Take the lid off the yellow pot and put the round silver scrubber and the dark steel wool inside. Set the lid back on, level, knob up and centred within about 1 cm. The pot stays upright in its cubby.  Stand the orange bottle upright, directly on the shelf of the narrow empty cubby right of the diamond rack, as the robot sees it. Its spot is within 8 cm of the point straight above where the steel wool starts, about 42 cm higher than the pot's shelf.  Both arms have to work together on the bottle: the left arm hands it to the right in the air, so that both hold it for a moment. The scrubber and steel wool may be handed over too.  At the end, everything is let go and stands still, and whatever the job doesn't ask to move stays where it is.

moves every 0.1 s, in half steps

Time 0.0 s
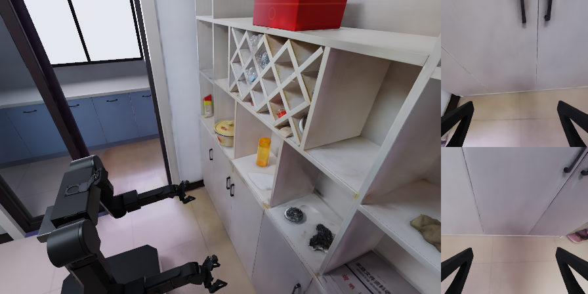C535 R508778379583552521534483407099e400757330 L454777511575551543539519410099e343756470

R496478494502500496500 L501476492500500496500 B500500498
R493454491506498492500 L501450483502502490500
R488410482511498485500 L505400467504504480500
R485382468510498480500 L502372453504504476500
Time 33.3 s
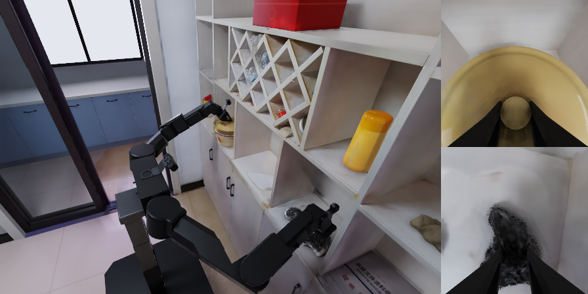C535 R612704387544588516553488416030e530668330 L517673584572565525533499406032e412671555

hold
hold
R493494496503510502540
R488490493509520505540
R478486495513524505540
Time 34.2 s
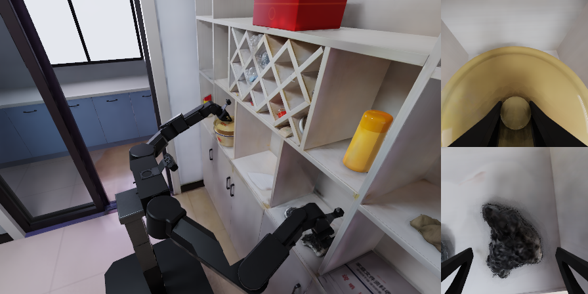C535 R609702384544589514530500405099e528668328 L517673584572565525533499406032e412671555

R494498503e496488495
R497496498
R499490502
R498492503
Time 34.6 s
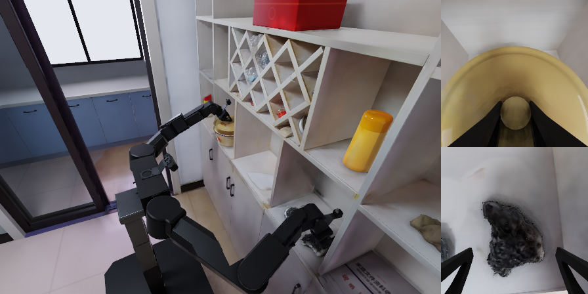C535 R608702383543589513530500405099e528667327 L517673584572565525533499406032e412671555

R498492503
R499494502
hold
hold
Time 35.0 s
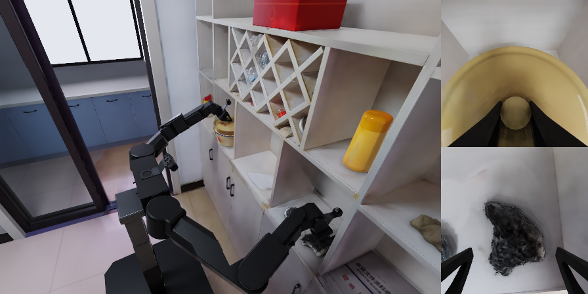C535 R608702384543589514530500405099e528667327 L517673584572565525533499406032e412671555

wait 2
R503506499501500503500
R503512499500500504500
R504514500
R507518499499502506500
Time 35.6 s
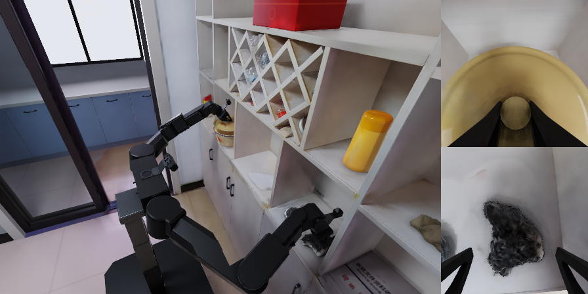C535 R608702383543589514530500405099e528667327 L517673584572565525533499406032e412671555

R505522498497502510500e508488514
R505522498498502508500e507486513
R508518502497500505500
R506520506499500506500
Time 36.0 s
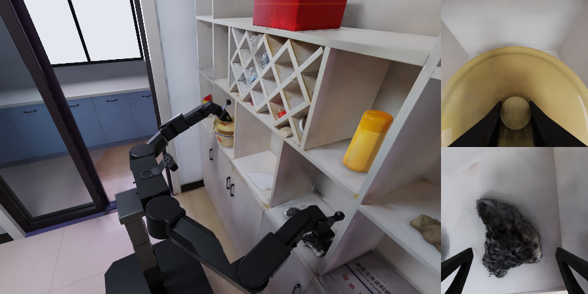C535 R609704382539591512529500404099e528665328 L517673584572565525533499406032e412671555

R505520507499500506500
R503522511499500506500
R502526508
R502524508e507490513
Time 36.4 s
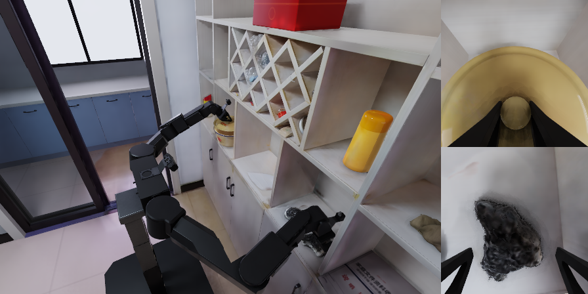C535 R609706383538592513530501404099e529665329 L517673584572565525533499406032e412671555

R502528505e507490513
R504522497
R504514500
R502518501
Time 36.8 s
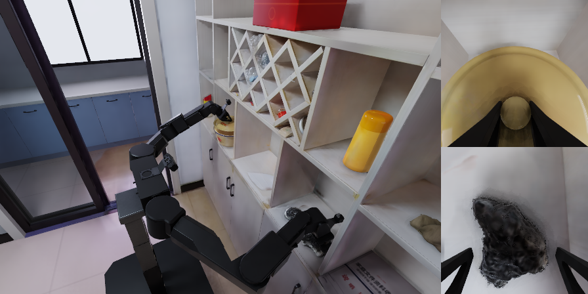C535 R609709383538592512530500405099e529664330 L517673584572565525533499406032e412671555

R502524501
R500524500
R500530500
R500532500
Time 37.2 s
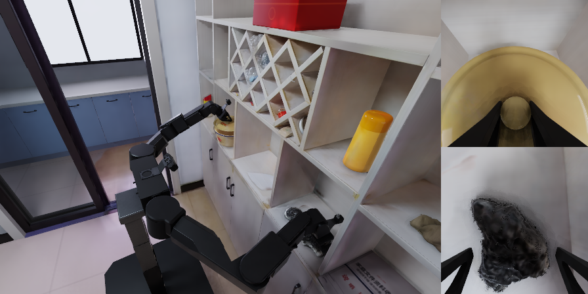C535 R610710383538592512530500405099e529664330 L517673584572565525533499406032e412671555

R498530499
R498530499e504496509
R499530502e504496509
R502520497
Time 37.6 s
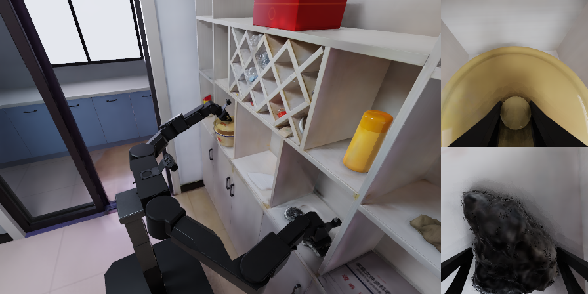C535 R609716383536592512530500405099e530665330 L517673584572565525533499406032e412671555

R504510500
R504514500
R503518499
R503520499
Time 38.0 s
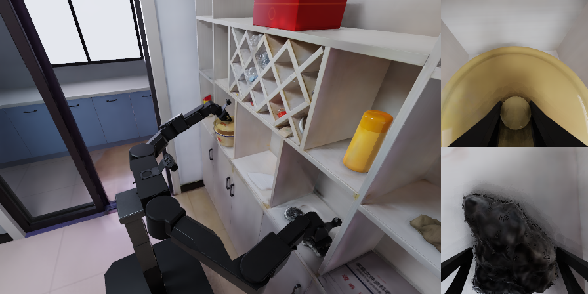C535 R609715383538592512530500405099e530665330 L517673584572565525533499406032e412671555

R501524498
R498528499
R500522500
R500516500
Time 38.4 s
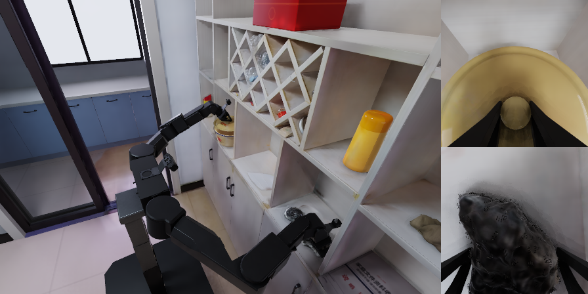C535 R609717383538592512530500405099e530665330 L517673584572565525533499406032e412671555

R500500500500500500500
hold
R500502504
R499506506
R498506508499498502460
R496508507499498502460
R496506507500500500460
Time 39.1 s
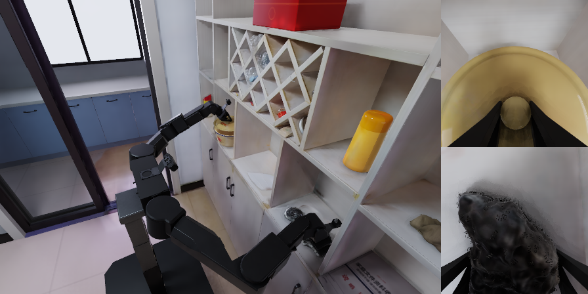C535 R609717383538592512530500405086e530665330 L517673584572565525533499406032e412671555

R498506503500500500460
R498504508500498500460
R500504504
R498504503
R499504502
R499504502
R499504502
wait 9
R497480498
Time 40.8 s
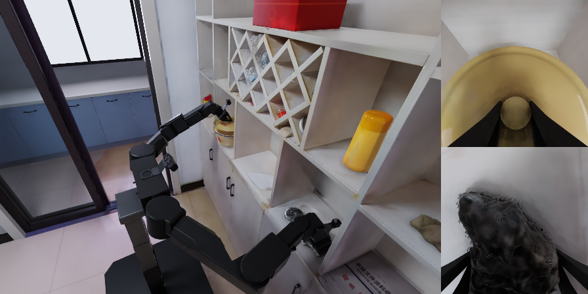C535 R609717383538592512530500404086e529665330 L517673584572565525533499406032e412671555

R495456497
R489428503504508489490
R488408505507514479490
R485434506504504484490
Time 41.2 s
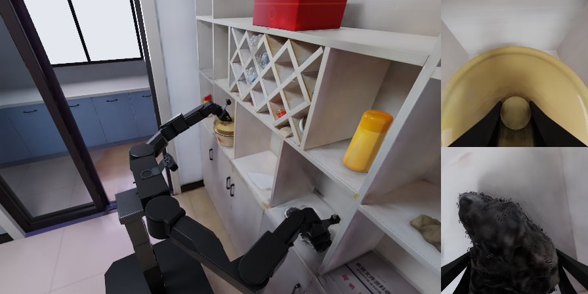C535 R606709383542590510524500403085e528663328 L517673584572565525533499406032e412671555

R496460507503498490490
R503480504
R504482497
R504482497
R505482498
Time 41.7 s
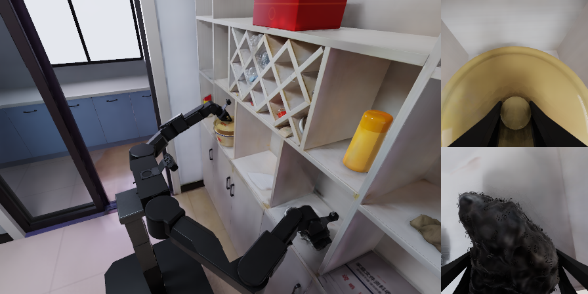C535 R606707384543589511525500403085e528663328 L517673584572565525533499406032e412671555

R504482497
R504486497
R502492497
hold
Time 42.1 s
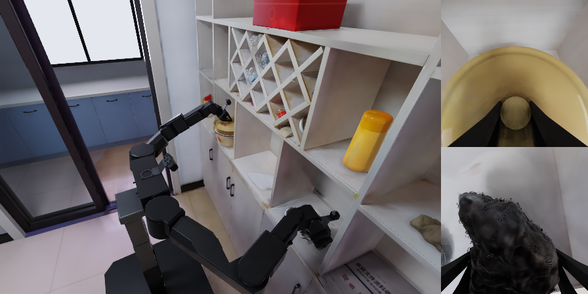C535 R606706384545589511524500403085e527662327 L517673584572565525533499406032e412671555

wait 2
R483486502502506492490 L480496491
R464472503503512481490 L460492482
R428452515504514468490 L421490470
R404440525504518459490 L390496467
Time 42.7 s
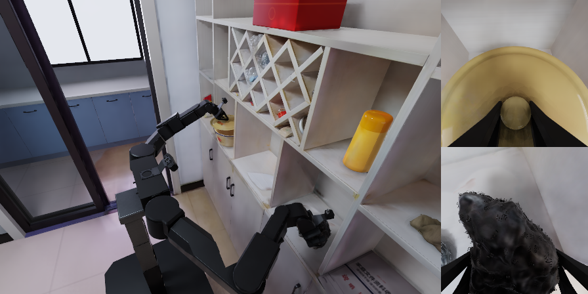C535 R599697381562579504506500400085e524661322 L509669579573564524533498406032e403670555

R391442545503500465490 L373508457
R393446557502486471490 L373508448
R414456544499464486490 L383508442504508505490
R429474538496442503490 L391508444504514505490
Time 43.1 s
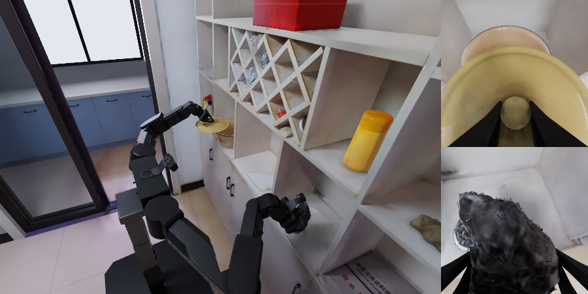C535 R581687391572568517524499403085e519660317 L485668569574564522530498405032e379669552

R443472516499446506490 L422508459503532502490
R450466516498448503490 L447508473503548504490
R448468524497446505490 L471510495498546503490
R450472525499446506490 L480510516496538503490
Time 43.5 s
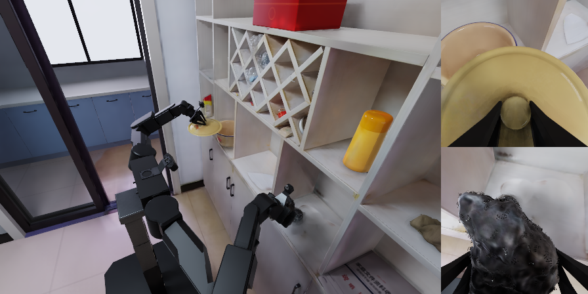C535 R568681397555571543563498422085e510660308 L476667559577564495491503400032e368666549

R457474519500448504490e478510481 L480510523494530503490
R465478513499450506490e488510489 L489508519494524503490
R443494523501470507490 L498508515495516502490
R423498530503492504490 L505508507494514499490
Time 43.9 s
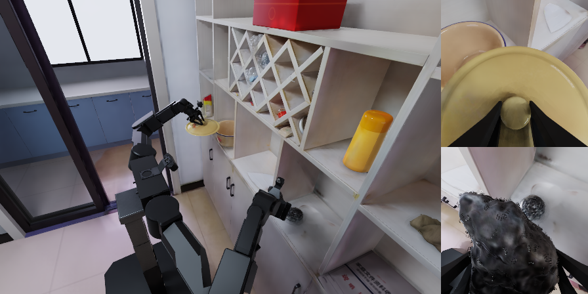C535 R558677401540572556581500442085e507660305 L472668559573565481473502404032e369667549

R395506544500490500490 L503506506494506499490
R398512544499490497490 L505506512
R426514534500492500490 L504508509
R444512526500492500490 L504508509
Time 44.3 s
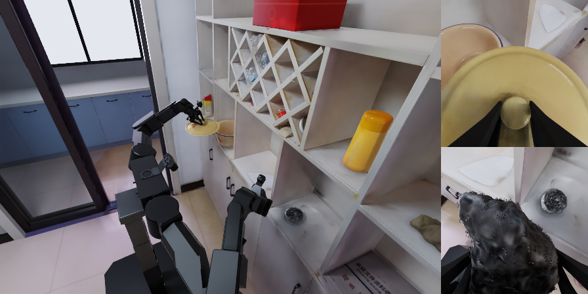C535 R543678406540572556582500443085e506660305 L472668559573565479471501404032e370667550

R471506518 L504508509
R482504515499494502490 L503506506
R494500510 L503506502
R495500509 L502506501
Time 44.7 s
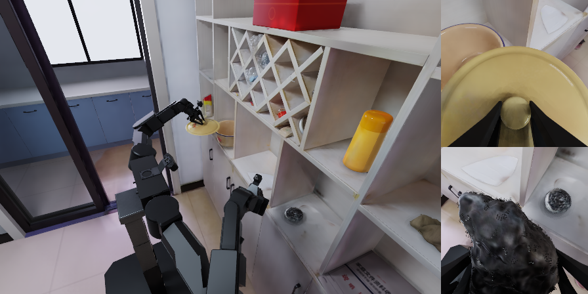C535 R541679407540572557582499443085e507660305 L473668560573564479472500404032e371667550

R495502509 L502504501
R495502509
R496502507
R498500503
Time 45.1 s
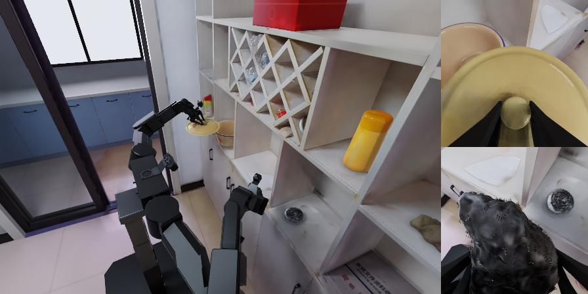C535 R540679408538572558583500444085e508660306 L473668561573564478472500404032e371668550

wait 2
B501504504
B502509508
B502514511
B502518512
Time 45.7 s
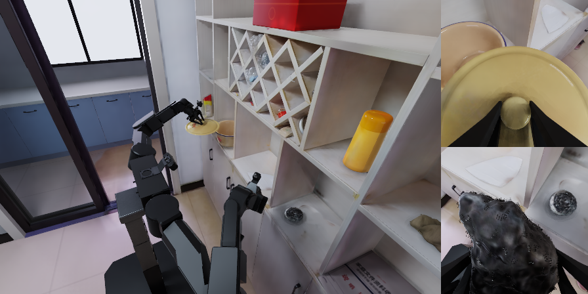C535 R540679410538572558584500445085e508660307 L472668562573564478472500404032e370668551

B502520514
B502521514
B502521514
B501520514
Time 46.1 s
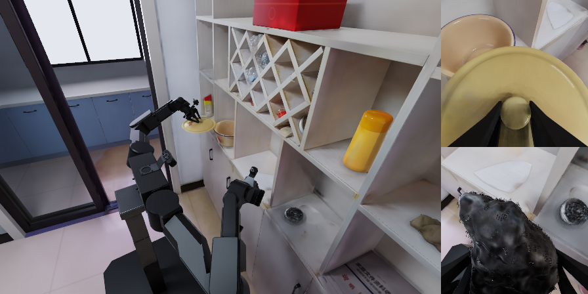C535 R538679419536572559585500448085e509660316 L465668569574564481475500403032e363668555

B501520514
B501520514
B501520514
B501521514
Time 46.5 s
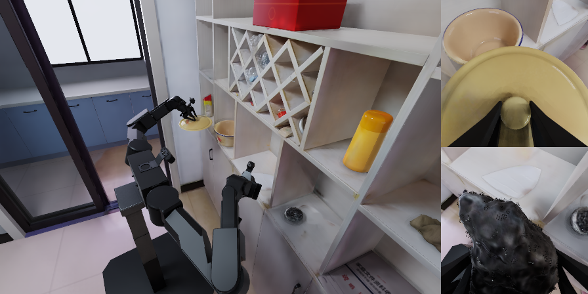C535 R535679428534572560587500450085e509660324 L458668575575564483478500402032e357668558

B500521513
B500521513
B500521513
B500520514
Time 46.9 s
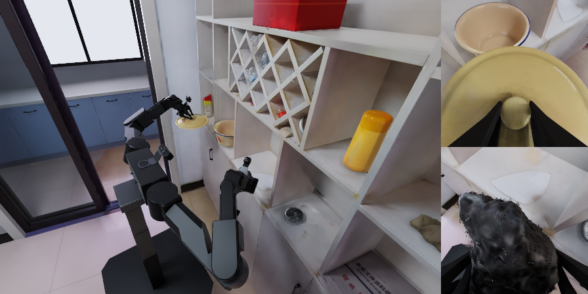C535 R532679436533572561588500453085e510660331 L451668581575564485481500402032e350668561

B500520514
B500520514
B500520514
B501520513
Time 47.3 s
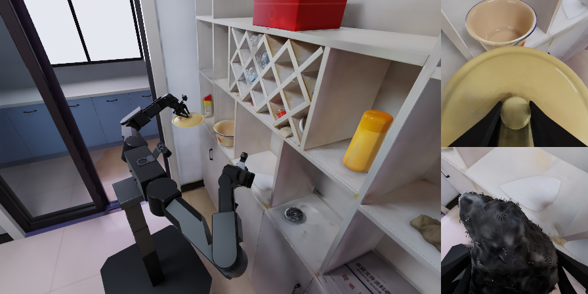C535 R529679444531572562589500455085e509660339 L444668587575564487484500401032e344668564

B501521513
B501521514
B500521514
B500521514
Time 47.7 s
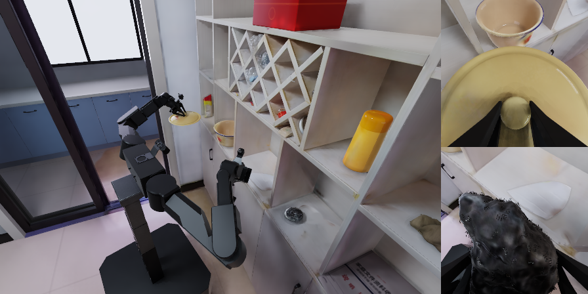C535 R527679451529572563591500457085e509660345 L438668592576564489486500401032e338668567

B500520514
B500520514
B501520513
B501520513
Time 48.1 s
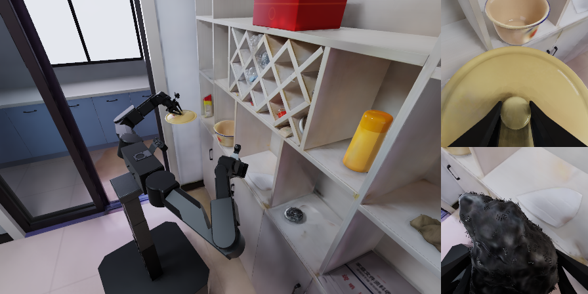C535 R523679459527572563592500460085e509660353 L430668597576564491489500401032e331668569

B501521513
B500521514
B500521514
B500521514
